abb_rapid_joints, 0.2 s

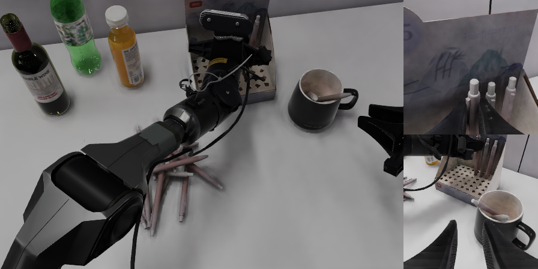R joints -28 83 -23 -84 -58 37, 307 -265 170, 74 57 -36, 61 -79 0, 22. L joints -45 145 -114 -65 -26 57, 554 -99 128, 91 -33 -26, -34 -94 -1, 10. Camera 13 38 697, 49 -7 -87, -13 -99 0
T_ROB_R: MoveAbsJ [-27.9,83.1,-23.3,-83.9,-57.8,37.1], vmax, fine, tool0;
T_ROB_R: g_MoveTo 21.9;
T_ROB_L: MoveAbsJ [-44.7,145.3,-113.5,-64.7,-25.8,57.3], vmax, fine, tool0;
T_ROB_L: g_MoveTo 10.1;

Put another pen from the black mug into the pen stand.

T_ROB_R: g_MoveTo 21.3;
T_ROB_L: MoveAbsJ [-44.7,146.8,-113.3,-62.3,-27.1,54.3], vmax, fine, tool0;
T_ROB_L: g_MoveTo 22.8;
